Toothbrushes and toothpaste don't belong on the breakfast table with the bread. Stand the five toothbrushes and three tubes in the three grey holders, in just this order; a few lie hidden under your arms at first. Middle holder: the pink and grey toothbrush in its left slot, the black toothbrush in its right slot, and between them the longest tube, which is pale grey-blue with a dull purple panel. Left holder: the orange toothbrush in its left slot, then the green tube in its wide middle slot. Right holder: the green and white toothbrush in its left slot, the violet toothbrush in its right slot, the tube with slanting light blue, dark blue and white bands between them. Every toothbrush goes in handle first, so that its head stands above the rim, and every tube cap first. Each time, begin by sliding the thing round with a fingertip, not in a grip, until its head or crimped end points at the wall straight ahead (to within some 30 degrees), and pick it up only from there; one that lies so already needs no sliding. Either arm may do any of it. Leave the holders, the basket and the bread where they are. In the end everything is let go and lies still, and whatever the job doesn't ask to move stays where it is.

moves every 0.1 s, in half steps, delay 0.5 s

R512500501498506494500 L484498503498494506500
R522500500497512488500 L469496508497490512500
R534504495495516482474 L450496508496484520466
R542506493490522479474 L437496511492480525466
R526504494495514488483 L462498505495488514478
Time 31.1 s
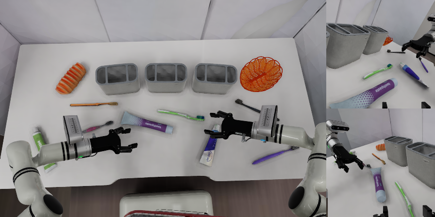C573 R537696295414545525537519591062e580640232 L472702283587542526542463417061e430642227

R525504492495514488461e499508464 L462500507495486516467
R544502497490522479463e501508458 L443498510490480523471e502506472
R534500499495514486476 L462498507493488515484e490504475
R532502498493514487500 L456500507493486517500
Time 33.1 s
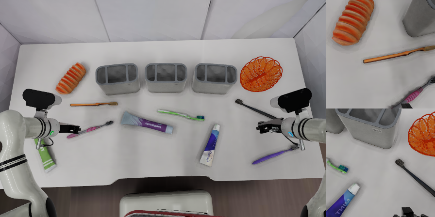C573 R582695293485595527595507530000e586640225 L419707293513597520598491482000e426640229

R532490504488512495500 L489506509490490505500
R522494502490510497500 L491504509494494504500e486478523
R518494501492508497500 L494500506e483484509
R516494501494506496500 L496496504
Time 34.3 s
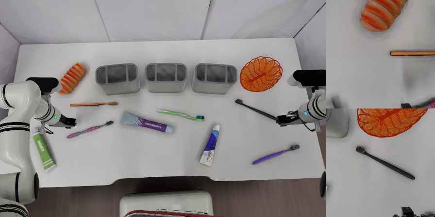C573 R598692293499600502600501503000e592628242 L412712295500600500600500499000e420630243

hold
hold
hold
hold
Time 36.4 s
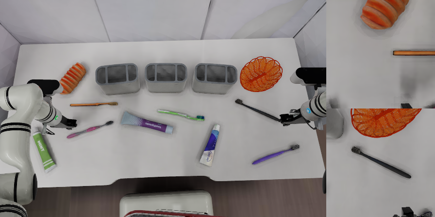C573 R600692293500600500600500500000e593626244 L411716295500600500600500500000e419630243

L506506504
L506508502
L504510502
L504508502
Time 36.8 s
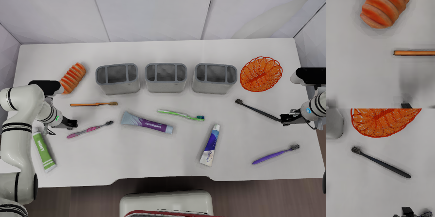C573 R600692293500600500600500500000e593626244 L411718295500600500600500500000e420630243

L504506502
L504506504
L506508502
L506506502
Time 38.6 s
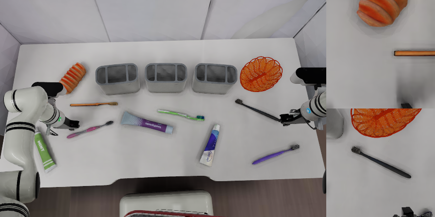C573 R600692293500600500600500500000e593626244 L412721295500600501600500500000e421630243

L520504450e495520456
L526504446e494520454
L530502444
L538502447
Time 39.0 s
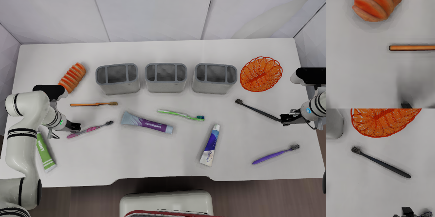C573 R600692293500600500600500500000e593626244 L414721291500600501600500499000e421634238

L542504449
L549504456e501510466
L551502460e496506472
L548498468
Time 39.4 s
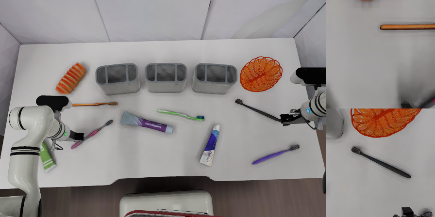C573 R600692293500600500600500500000e593626244 L418721282500600501600500499000e421638228

L548500472
L552500478
L549498484e496498502
L532492496e479490516
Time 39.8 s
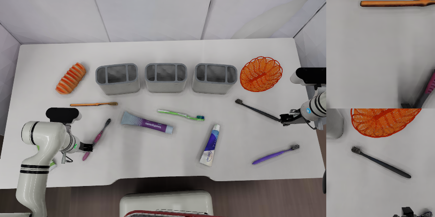C573 R600692293500600500600500500000e593626244 L427721274500600501600500500000e423641221

L511484507
L499466538498500502520
L501454560498500500520e488474577
L500440578500500500522e487466589
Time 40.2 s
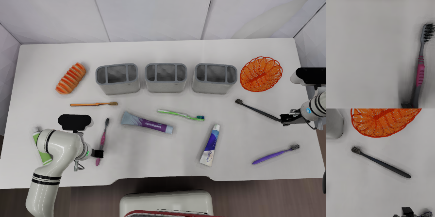C573 R600692293500600500600500500000e593626244 L439721268500600500600500500000e425643218

L500436576498500502510
L502460550500500502505
L504484520
hold
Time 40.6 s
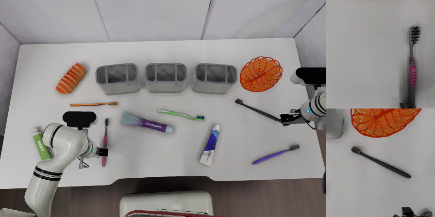C573 R600692293500600500600500500000e593626244 L440716273501600499600500501017e423640225

hold
hold
hold
L503510512
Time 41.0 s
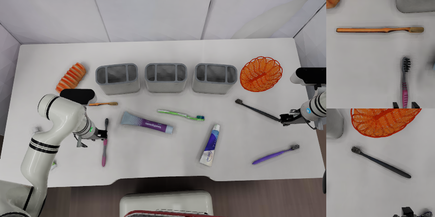C573 R600692293500600500600500500000e593626244 L441708283500600498600500501026e422635236

L510520521
L519532535
L525542540
L521540533
L518536523
L511528509
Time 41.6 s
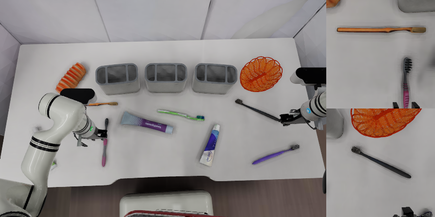C573 R600692293500600500600500500000e593626244 L440710285500600498600500502026e423635238

L506520504
L502512500500500500488e492494505
L504508500500500500488e490494505
L500504502500500500478
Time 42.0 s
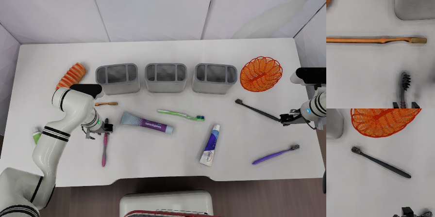C573 R600692293500600500600500500000e593626244 L443717291500600498600500502026e427634242

L498504502500500500484
L500502502500500500493
L500502502502500500493
L500492502502500500493
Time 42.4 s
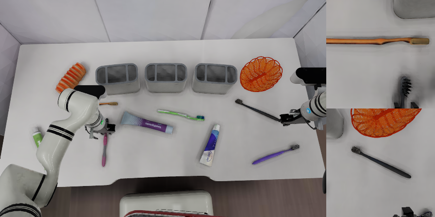C573 R600692293500600500600500500000e593626244 L445721291500600498600500502016e428633243

L500484498
L498464500
L498450498
L498444500
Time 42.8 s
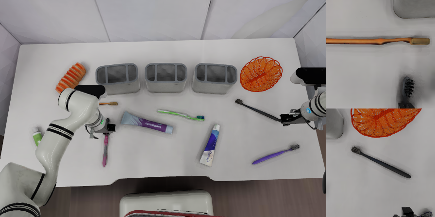C573 R600692293500600500600500500000e593626244 L444721291500600498600500502008e427633244

L498444502
L498466502
L498488502
hold
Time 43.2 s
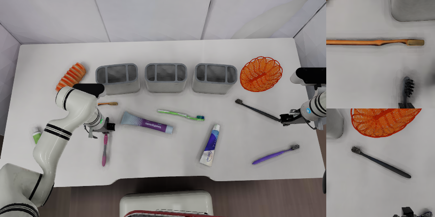C573 R600692293500600500600500500000e593626244 L445716291500600498600500502008e426632243

hold
hold
L509488513508504499493
L518478527516506499493
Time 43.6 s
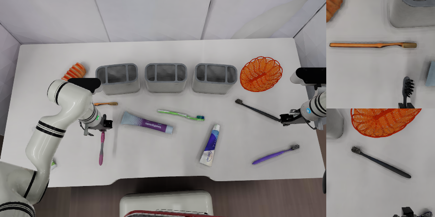C573 R600692293500600500600500500000e593626244 L445707291500600498600500502008e424631244

L527468540526508496493
L536462549534508495493
L542458553536510493493
L542458551533510491493
L540456553535510491493
L542456553535510491493
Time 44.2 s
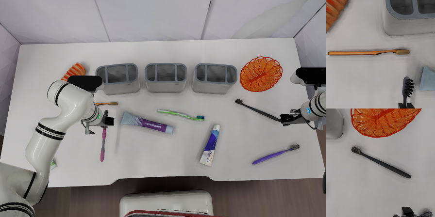C573 R600692293500600500600500500000e593626244 L447704296501600507600499499008e424631243

L542456553533510491493
L542456555533510489493
L542456555535510487493
L542456553535508487493
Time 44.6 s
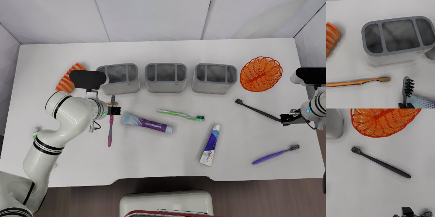C573 R600692293500600500600500500000e593626244 L456693308508594535599495490008e423634239

L542456553533508487493e486502481
L542454553533510485493e485500485
L534452554533510487493
L532454550533508485493
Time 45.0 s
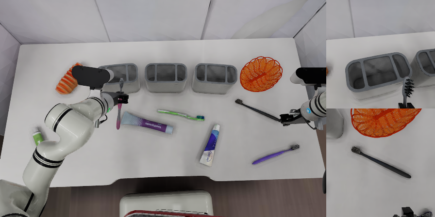C573 R600692293500600500600500500000e593626244 L464685319516583553598492482008e422636235

L538454547533510483493
L538456547531510482493
L537454543531510482493
L535452543531510482493
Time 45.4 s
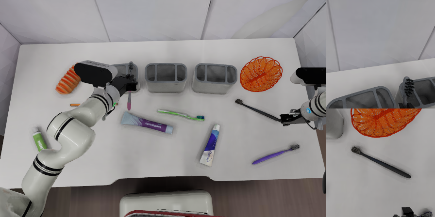C573 R600692293500600500600500500000e593626244 L473674332529563572595489472008e421637230

L529454540529508482493
L525456536527508484493
L516472521515506491493
L503488508506502498493
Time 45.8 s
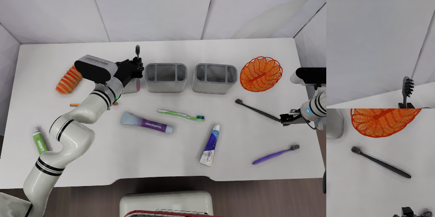C573 R600692293500600500600500500000e593626244 L481664341541541582591485462008e420638229

hold
hold
hold
hold
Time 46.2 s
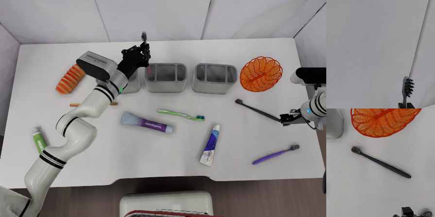C573 R600692293500600500600500500000e593626244 L486657348548523584587482455008e419636231

L502516500
L502532500
L504552498
L506562496
L506542498
L506538500
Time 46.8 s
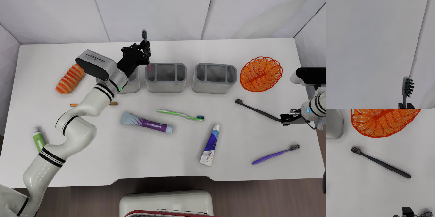C573 R600692293500600500600500500000e593626244 L486657348549522585587483454008e418636232

L510552499
L508568495
L510556497
L510558497
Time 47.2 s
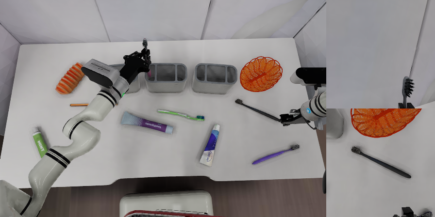C573 R600692293500600500600500500000e593626244 L485668348549523584587483454008e420636233

L512544499
L514528499
L514510499502502498519
L510502497500500498519
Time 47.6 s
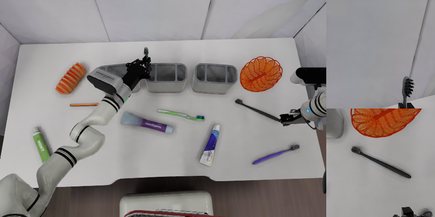C573 R600692293500600500600500500000e593626244 L486680347548523585587483455008e423636236

L508496499500500498515
hold
hold
hold
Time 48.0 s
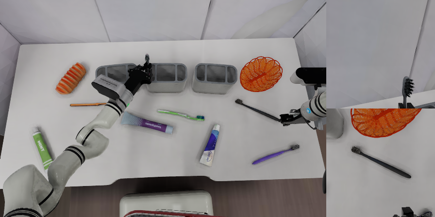C573 R600692293500600500600500500000e593626244 L486689347548522585587483455009e429636239

hold
L493490487
L486480473
L465470459
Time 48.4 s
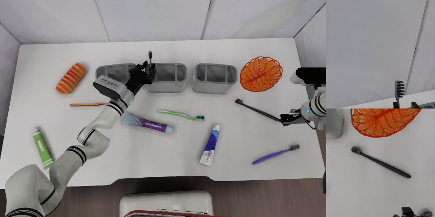C573 R600692293500600500600500500000e593626244 L487688347549522585587482454025e430636239

L454464449
L463480467e455496459
L477502490
L492504501
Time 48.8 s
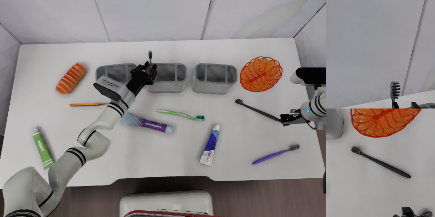C573 R600692293500600500600500500000e593626244 L488686345550521584587482454025e427637237

hold
hold
hold
hold
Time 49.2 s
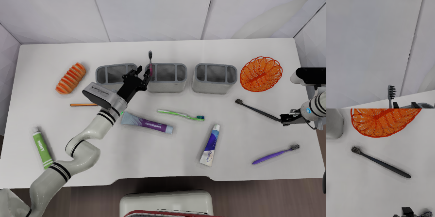C573 R600692293500600500600500500000e593626244 L482681338549522585587482454025e418637227

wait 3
L489500491494498504500
L481502483487496509500
L462508473477492514486
L453514462471490516486
L452514456467490517479
L452518454465490517486
L452514456467490517496
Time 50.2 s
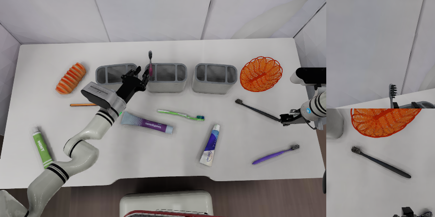C573 R600692293500600500600500500000e593626244 L480680337547526584588483456025e418638223

L453514458467490517500
L451512460467490517500
L451510462467492517500e475482542
Re512494497 L449510462467492517500e472476550
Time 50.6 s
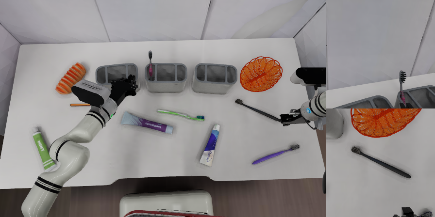C573 R600692293500600500600500500000e593626244 L472681330538546580592486464002e419641215

Re512492497 L447508464467492515500
L451510462467492513500
L451512462467492513500
R505508516504500498500 L451514462467492513500
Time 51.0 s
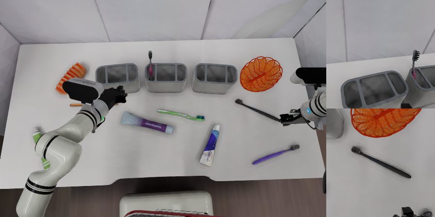C573 R600692293500600500600500500000e593626244 L462685321526568568596488475000e419640217

R511514533508500497500 L451514462467492511500
R516526547512500495500 L453514464467492509500
R516536555513500493500 L455514465469492508500
R509528539510500495500 L470508478478494506500
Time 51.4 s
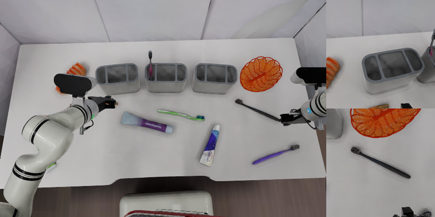C573 R600692293500600500600500500000e594626244 L452687313515585550598492484000e415635228

R507532536508500497500 L474508480480494504500
R511540535508500497500 L472510478480494504500
R508538531508500497500 L472508480482496503500e508492519
R506526526506500498500 L481506485486498503500e509494515
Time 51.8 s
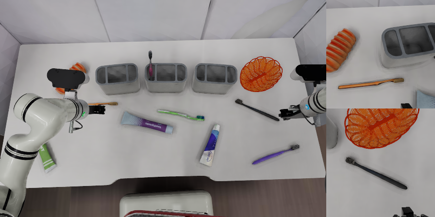C573 R603696300503600507600497500000e593626245 L442691305507596529600496491000e413630237

R504522520 L489506487488498503500
R501520516504500498500 L491506487490498501500
R501518514 L489504489492498501500
R501516510504500500500 L489504491492498501500
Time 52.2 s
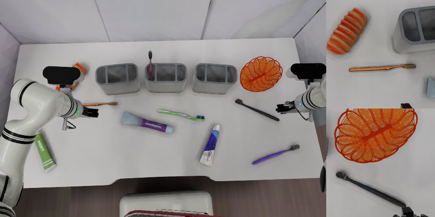C573 R606703307506599512600495499000e591626246 L436693300503599514600498496000e413627242

R503510510 L494502494494498500500
R503510508 L494502496
R500510506 L494502494496500500500
R501508510502500500500 L493502492494498500500
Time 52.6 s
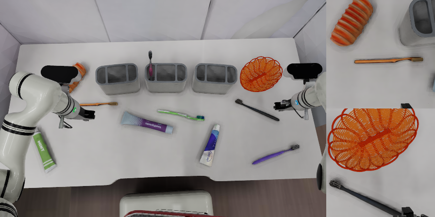C573 R607708311507599515600493499000e590626247 L432695297501600506600499498000e414625245

R501508510 L494502494
R500504506 L498500498498500500500
R500500504
hold
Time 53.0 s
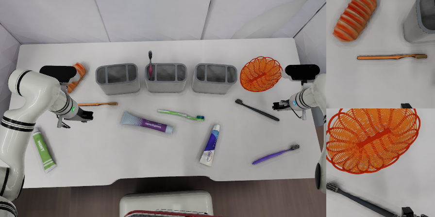C573 R607710312507598516600493499000e589626248 L431695296501600503600500499000e414624245

hold
hold
R500504502
R502508502502500498500
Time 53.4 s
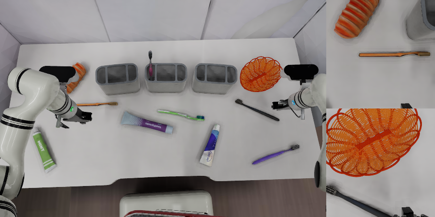C573 R607712313507598517600493499000e589626248 L430696295500600500600500500000e414624246

R500508500
R500510498
R500512498
R500512498
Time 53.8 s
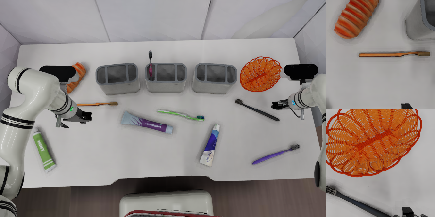C573 R607712313507598517600493499000e589626248 L430696295500600500600500499000e415624246

R498512500
R500512500
R500512500
R500512500
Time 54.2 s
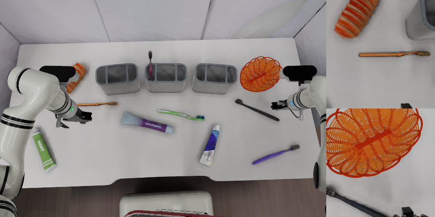C573 R608714314508598518600492499000e589626248 L430695295500600500600500499000e415624246

R498512502
R498512500
R498510500
R498512500
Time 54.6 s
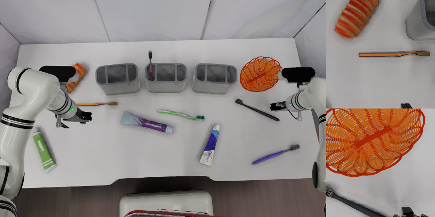C573 R608716313508598517600492499000e588626248 L430695295500600500600500499000e415624246

R498510500
R498506502
R498504502
R498504502
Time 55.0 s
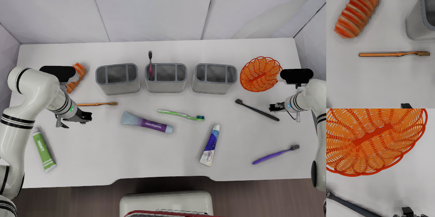C573 R608719313508598517600492499000e587626249 L430695295500600500600500499000e415624246

R498506502
R498506500
R498504500
R498506500
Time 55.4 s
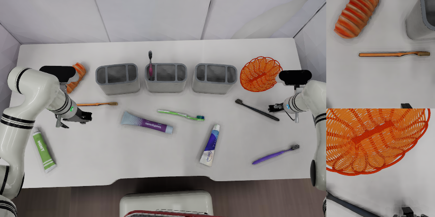C573 R608720313508598517600492499000e587626249 L430695295500600500600500499000e415624246

R498506500
R500500500
R500500500
hold
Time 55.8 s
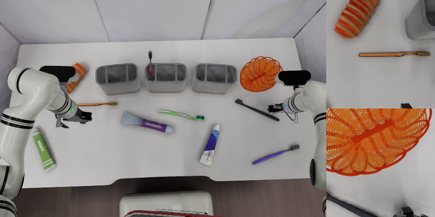C573 R608721313508598517600492500000e587626250 L430695295500600500600500499000e415624246

hold
hold
hold
R500498498
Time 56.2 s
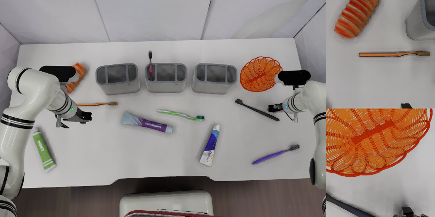C573 R608721314508598518600492500000e587625250 L430695295500600500600500499000e415624246

R498496496
R493498487496500502500
R488502479492500503500
R486502471488500505500
R481502467488500505500
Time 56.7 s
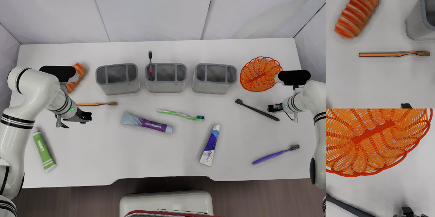C573 R608721314508598518600492500000e587625250 L430695295500600500600500499000e415624246

R479500463487500507500
R475502458487500507500
R468500454486500505500
R462504451488500505500
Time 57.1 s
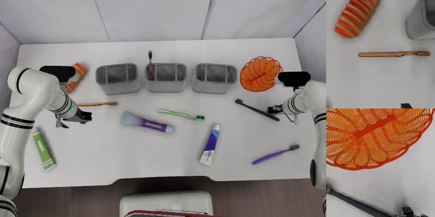C573 R606721309506599513600494500000e587626250 L430695295500600500600500499000e415624246

R456504451492500503500
R454504451
R448506454
R446506456
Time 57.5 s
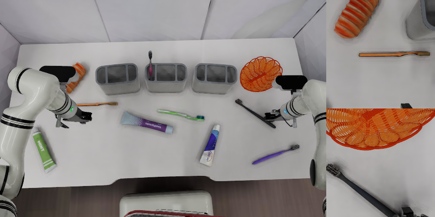C573 R602721303502600505600498500000e587627249 L430695295500600500600500499000e415624246

R443504464
R444502470e494518472
R448502478e499510482
R455500485
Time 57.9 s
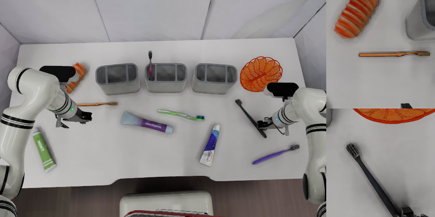C573 R592721293501600501600499499000e584634241 L430695295500600500600500499000e415624246

R467494494
R476486502
R492466531500498500518e513478533
R498452558500498500518e515462559
